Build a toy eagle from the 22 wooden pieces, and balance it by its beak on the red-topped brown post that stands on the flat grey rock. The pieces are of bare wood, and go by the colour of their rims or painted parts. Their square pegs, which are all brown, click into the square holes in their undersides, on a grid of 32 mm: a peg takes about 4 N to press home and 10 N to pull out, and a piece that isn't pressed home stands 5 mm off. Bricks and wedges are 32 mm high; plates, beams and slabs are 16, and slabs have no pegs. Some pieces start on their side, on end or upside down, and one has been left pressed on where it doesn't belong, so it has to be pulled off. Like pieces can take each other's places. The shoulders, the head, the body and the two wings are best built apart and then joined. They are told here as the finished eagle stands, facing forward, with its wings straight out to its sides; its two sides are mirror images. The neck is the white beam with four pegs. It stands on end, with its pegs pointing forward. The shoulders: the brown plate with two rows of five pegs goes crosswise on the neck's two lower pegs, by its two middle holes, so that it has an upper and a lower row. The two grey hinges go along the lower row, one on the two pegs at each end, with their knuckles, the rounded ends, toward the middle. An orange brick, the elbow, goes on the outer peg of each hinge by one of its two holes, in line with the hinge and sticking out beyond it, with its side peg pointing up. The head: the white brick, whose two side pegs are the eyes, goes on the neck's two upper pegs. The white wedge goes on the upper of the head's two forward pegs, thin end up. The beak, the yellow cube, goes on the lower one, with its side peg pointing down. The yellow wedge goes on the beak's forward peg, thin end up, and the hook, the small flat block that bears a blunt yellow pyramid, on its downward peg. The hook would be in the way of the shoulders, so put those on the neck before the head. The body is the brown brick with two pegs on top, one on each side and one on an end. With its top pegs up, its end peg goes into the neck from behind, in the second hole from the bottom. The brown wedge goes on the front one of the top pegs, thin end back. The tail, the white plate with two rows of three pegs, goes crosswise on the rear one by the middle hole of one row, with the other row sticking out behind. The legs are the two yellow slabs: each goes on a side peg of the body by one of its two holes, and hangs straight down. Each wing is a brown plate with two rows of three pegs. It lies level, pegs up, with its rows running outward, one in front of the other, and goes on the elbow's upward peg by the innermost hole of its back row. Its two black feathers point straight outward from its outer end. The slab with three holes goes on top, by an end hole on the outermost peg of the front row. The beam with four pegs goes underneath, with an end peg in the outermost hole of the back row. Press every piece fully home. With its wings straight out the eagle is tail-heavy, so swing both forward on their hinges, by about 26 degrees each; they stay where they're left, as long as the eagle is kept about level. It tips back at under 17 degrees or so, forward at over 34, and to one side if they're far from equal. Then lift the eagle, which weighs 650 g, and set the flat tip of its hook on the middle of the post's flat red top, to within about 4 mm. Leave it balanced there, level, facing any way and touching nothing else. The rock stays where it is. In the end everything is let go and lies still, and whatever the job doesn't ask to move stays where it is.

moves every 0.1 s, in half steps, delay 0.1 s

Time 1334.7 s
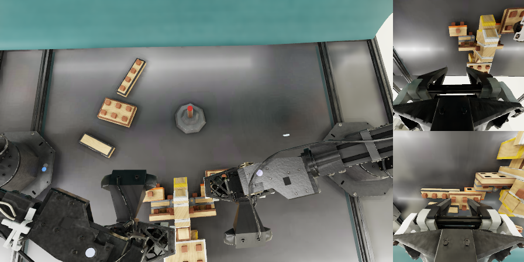C573 R525664264501600501400501491045 L474642236497600501600503506055

R498498500498500498490 L498506502
R496486499496500497490 L497506504
R492478497 L498506502
R493478495494500497490 L496506501
R488480500 L497506504
R488488502497496504490 L498506502
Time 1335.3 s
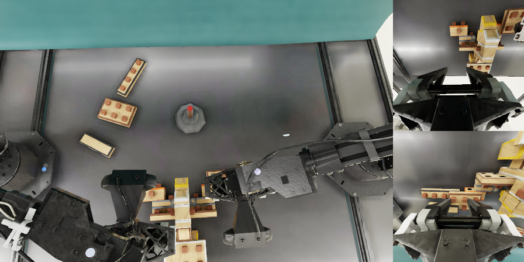C573 R526663263504600500401504491045 L474642236497600501600503506055

R485492506497488504490
R484496514497484504490 L497506504
R484496516497478504490 L497506504
R481496520499476504490 L498504502
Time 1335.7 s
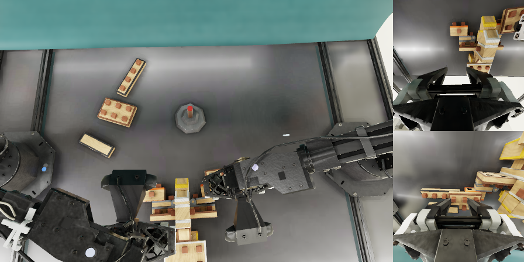C573 R525664265505600499402504483045 L474642236497600501600503506055

R479496521499474504490 L498506502
R479496523500474502490 L498504502
R481494520500482502490 L499506504
R483494518500484502490 L496504501
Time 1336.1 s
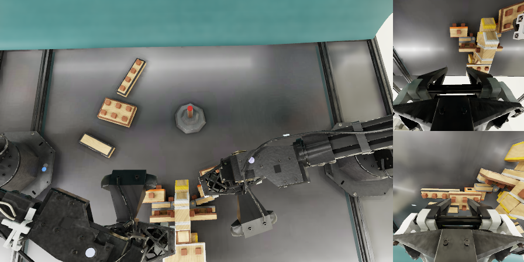C573 R523664268504600500406503466045 L474642236497600501600503506055

R483494520500484502490 L498504502
R483496520500484502490 L498504502
R483494520500486500490 L500504502
R483492520500486500490 L500504502
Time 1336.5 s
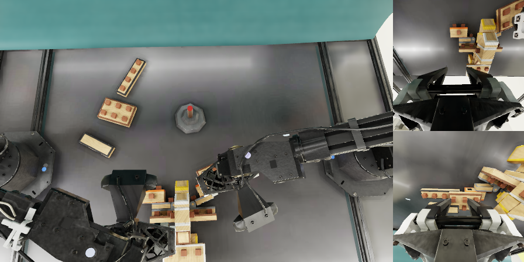C573 R521664270503600500410503457045 L474642236497600501600503506055

R483490518500490502490 L497506504
R488490515500494502490 L498504502
R488494513500496502490 L498504502
R488496511497496506490 L498504502
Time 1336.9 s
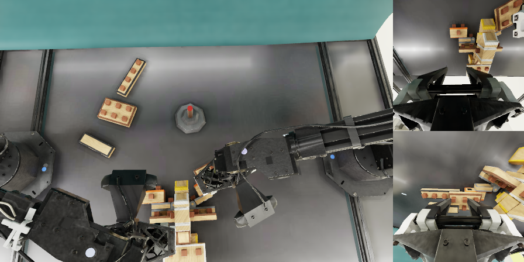C573 R520664271504600500413503451045 L474642236497600501600503506055

R491498509497500508490 L498506500
R495496507497502506490 L498504502
R495494505 L498504502
R495492507 L498504502
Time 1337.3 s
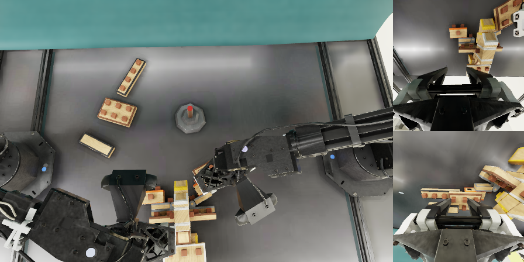C573 R520664272502600499414501449045 L474642236497600501600503506055

R495490505
R500500500500500500490
R500500500
hold
L498504502
L498504502
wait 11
R500498500500500500517
R498496498500500500517
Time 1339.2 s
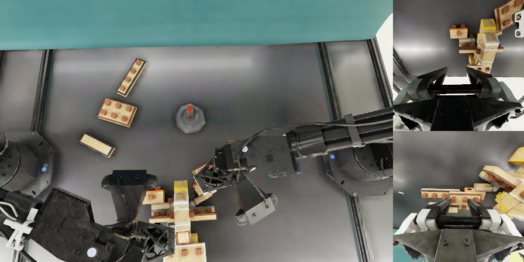C573 R520664272502600499414501449046 L474643236496600501600503506055

R500498500500500500515
hold
hold
hold
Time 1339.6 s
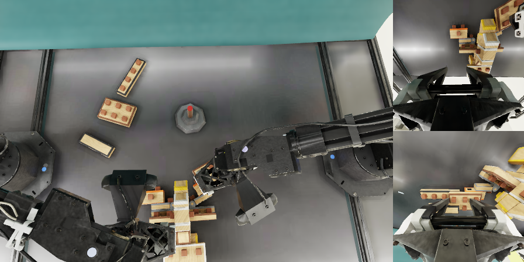C573 R520664272502600499414501449060 L474643236496600501600503506055

hold
R500466498 L495502525502488502500
R500436498 L487508549504478503500
R499390494 L472514589510458503495
R500358488 L458514615512446504495
R500378486 L440518629514440504500
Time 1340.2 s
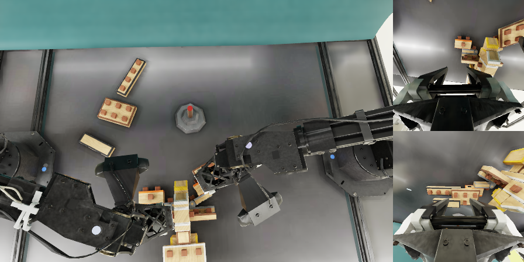C573 R520654272504600499414503449060 L470646246493600505597506523052

R500410486499500506500 L432520626513438506500
R497468494 L419522618513438506500
R492504499 L412526613513436506500
R491518505 L401526604515438506500
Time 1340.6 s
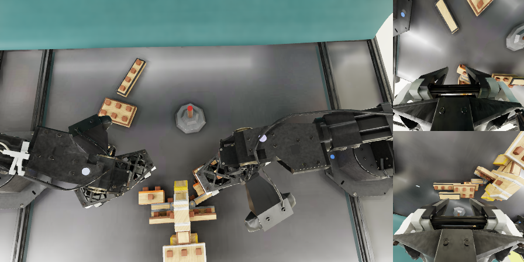C573 R520643271503600499414502450060 L458650269486599509581506559051

R495524507 L395530593515438508500
R497518508 L394532578515442508500
R499514508 L398532567513446508500
R501508506 L427542545507466505500
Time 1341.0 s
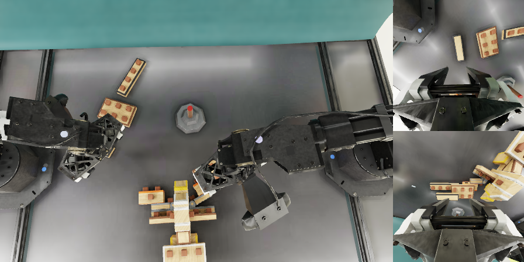C573 R519646271501600499414500450060 L438656286477597511549502587051

R501504504 L456550528504484503500
R499500504 L477548517
L484544514
R501498504 L488536513
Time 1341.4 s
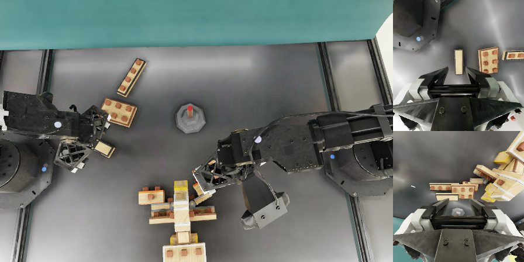C573 R519647271501600499414501450060 L433663290476597511544500590051

R501498504 L489530509
R499498504 L491524507
R501500504 L492520503
R501498504 L492512501
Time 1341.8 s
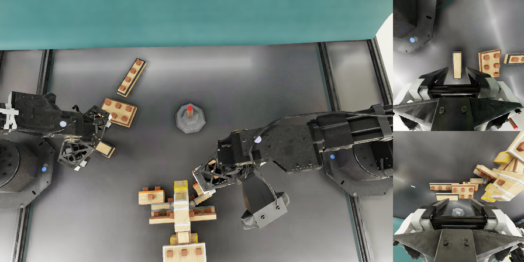C573 R519647271501600499414501450060 L432667292477597511543500590051

R501498504 L494506501
R497496504 L492506499
R501498504 L492506499
L494506497
R501500504 L492506499
L496504499
R499498504 L496502499
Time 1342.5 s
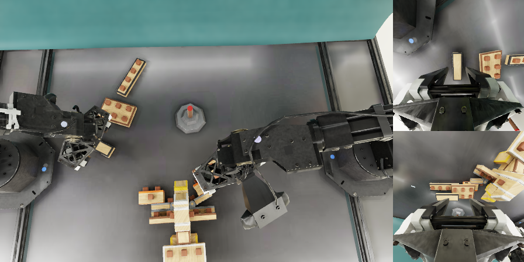C573 R519647271501600499414501450060 L431668292476596511543500590051

hold
R499498504 L496502499
L496502497
L496502499
hold
hold
hold
L496502499
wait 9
L495512505
L489522509502500502500
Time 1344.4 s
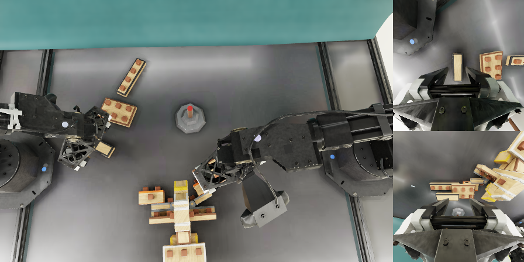C573 R519647272502600499414501450060 L431668292475596511543501590051

L488526511
L491524509
L495518505
L495516503
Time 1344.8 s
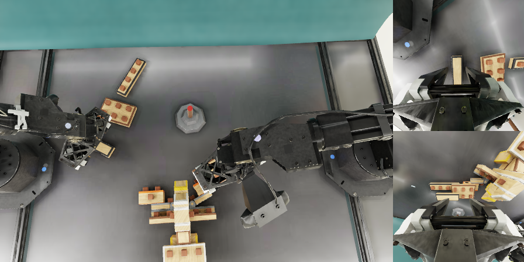C573 R519647272502600499414501450060 L429672293474596512544500590051

L496510501
L497508504
L498506502
L498504502
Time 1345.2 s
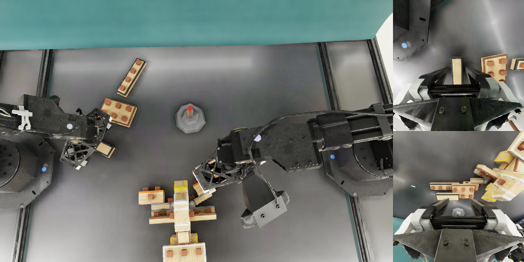C573 R519647272502600499414501450060 L429674294474596512544500590051

L496502501
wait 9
L504500499
L506500497
L504500499500500500460
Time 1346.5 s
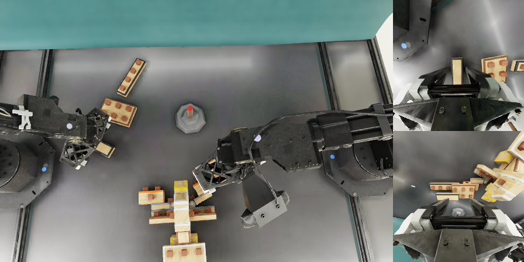C573 R519647272502600499414501450060 L429674294474596512543500590051

L504500499500500500460
L504500499500500500464
L506500499500500498470
L506500499500500498470
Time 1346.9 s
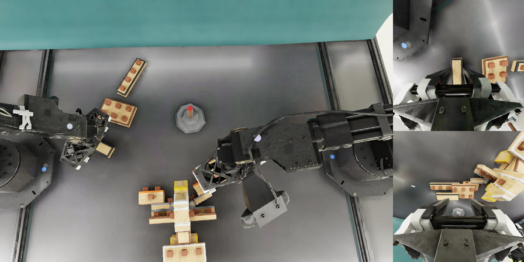C573 R519647272502600499414501450060 L429674294474596512543500591030

L504500499500500500470
L504500499
L506498499
R498496500 L504500499
hold
L504500499
L504500499
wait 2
L504500501
hold
L504500501
hold
L504500499
L514474502
L521450507502500502490
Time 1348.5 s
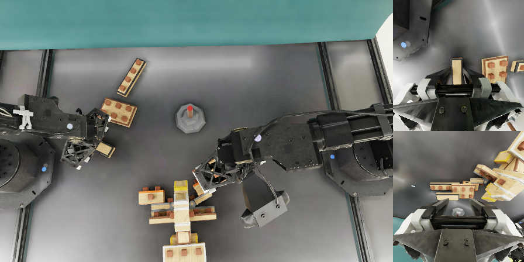C573 R519647272502600499414501450060 L429674294474596512542500591030

L556424520510496503490
L585412530516494504490
L604414534519492507490
L608422535521488509490
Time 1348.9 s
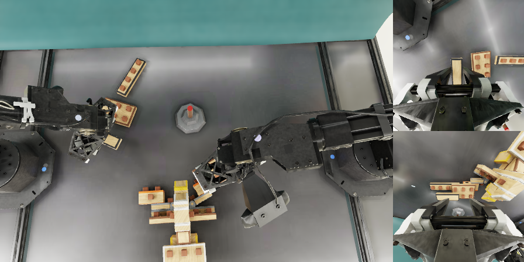C573 R519647272502600499414501450060 L438663298469594516538496593030

L603436530521488507490
L597444527524490505490
L568482521516494502490
L542516518510498499490
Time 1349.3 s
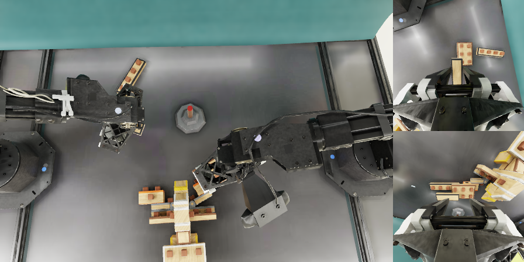C573 R519647272502600499414501450060 L454654304462589525530486594030

L520530515505500497490
L512532514
L504524513
L496522512
